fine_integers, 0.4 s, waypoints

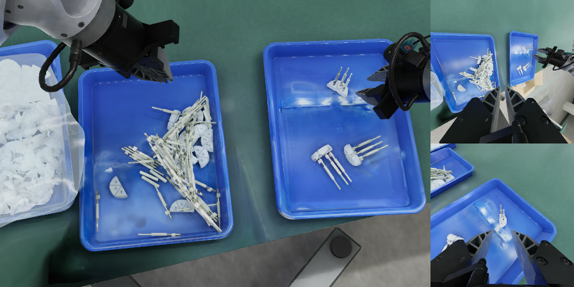R 513 -264 65, 38 43 -82, 74 -67 -1, 34. L 446 67 239, -6 -46 -89, -5 -88 46, 8. Camera 105 15 887, 36 -2 -93, -5 -100 0
51329,-26364,6494,-25398,-11304,-7959,3369,44624,6651,23949,26580,-812,-598,755

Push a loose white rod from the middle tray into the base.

done
